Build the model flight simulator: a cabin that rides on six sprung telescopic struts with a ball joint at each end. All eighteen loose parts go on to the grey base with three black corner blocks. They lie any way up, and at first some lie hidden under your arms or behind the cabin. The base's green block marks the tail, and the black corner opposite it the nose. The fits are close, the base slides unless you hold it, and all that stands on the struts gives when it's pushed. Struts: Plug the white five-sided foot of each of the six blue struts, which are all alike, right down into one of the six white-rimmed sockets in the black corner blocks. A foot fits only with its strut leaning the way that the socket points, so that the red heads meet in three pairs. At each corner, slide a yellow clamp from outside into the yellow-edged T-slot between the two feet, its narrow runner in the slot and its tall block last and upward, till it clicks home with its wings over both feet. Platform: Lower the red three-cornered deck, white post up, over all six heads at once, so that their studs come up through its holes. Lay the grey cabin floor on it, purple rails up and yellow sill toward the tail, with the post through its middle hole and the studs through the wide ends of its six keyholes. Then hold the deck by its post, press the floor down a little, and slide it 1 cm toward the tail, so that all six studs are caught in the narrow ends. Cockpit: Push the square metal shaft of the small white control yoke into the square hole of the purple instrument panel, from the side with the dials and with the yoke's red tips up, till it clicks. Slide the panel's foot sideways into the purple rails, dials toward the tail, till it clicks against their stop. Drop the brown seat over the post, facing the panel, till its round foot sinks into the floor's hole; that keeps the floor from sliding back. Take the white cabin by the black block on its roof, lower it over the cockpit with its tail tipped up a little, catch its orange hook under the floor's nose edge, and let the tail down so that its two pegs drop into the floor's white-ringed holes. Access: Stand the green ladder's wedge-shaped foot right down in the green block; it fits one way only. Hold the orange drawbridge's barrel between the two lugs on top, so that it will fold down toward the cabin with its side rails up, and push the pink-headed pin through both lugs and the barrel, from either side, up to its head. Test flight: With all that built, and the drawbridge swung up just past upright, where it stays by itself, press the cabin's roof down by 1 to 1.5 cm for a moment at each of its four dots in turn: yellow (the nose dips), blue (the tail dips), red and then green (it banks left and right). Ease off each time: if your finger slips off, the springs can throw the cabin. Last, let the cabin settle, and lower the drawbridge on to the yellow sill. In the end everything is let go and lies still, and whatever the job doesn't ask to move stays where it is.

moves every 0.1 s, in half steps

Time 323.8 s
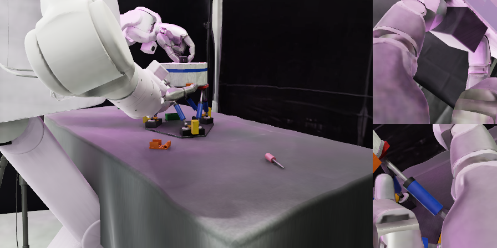C512 R505519488574465558552475419051e468492367 L501502526525581447592497539030e388492561

L500492500
L499490502
L500492500
hold
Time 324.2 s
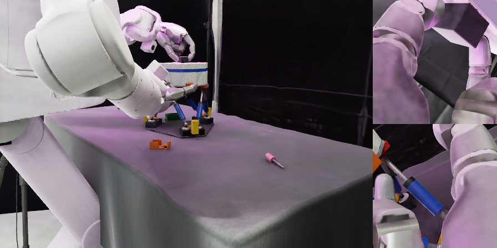C512 R505519488574465558552475419051e468492367 L501501526525581447592497539031e388492561

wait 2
L499466525500502496500e497478517
L496404577504502489500e489440542
L493392586505500487500e485434542
L494444541502500492500e491468520
